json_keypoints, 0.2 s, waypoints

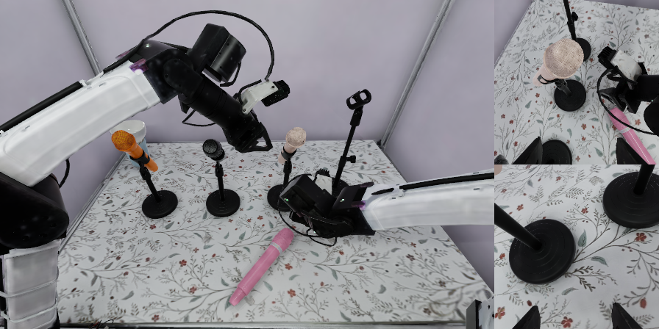R 309 -148 85, 74 -6 -67, -23 -96 -17, 59. L 322 -11 312, 31 -63 -71, -94 -33 -11, 61. Camera -91 9 579, 77 2 -64, 2 -100 -1
{"right": {"points": [220.2, -140.6, 165.0, 318.3, -109.8, 91.4, 299.7, -185.8, 77.8]}, "left": {"points": [285.1, 64.7, 398.1, 284.5, -24.1, 307.9, 359.9, 2.8, 316.9]}}

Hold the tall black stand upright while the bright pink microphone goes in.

{"right": {"points": [236.8, -164.3, 168.9, 345.7, -129.2, 115.4, 334.0, -206.4, 100.0]}, "left": {"points": [274.3, 42.3, 364.0, 269.5, -35.4, 264.4, 341.9, -1.8, 266.7]}}
